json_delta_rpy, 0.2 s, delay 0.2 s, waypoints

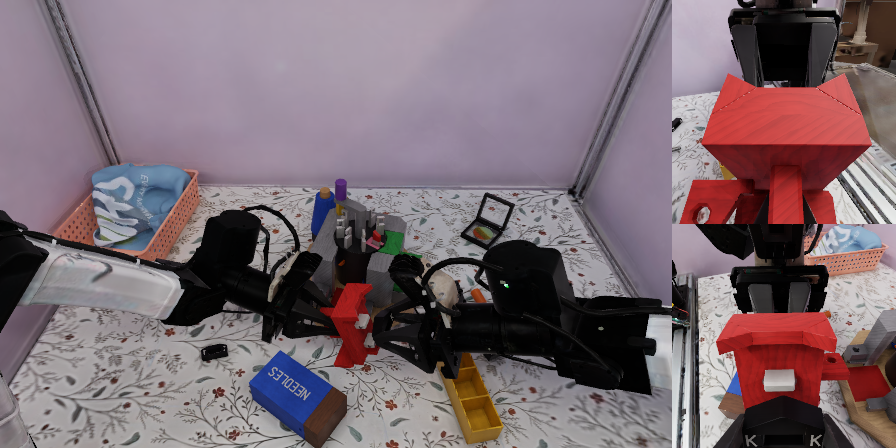R 179 -48 204, 31 86 -41, 94 -35 0, 44. L 201 18 178, -34 -93 -15, -94 34 0, 14. Camera -171 12 679, 76 2 -65, 2 -100 0

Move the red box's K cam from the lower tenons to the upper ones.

{"right": {"position": {"x": 2.1, "y": 10.8, "z": 7.7}, "rotation": {"roll": 1.9, "pitch": -1.0, "yaw": -0.5}, "grip": 0.00}, "left": {"rotation": {"roll": 0.2, "pitch": 0.3, "yaw": 0.5}, "grip": 0.00}}
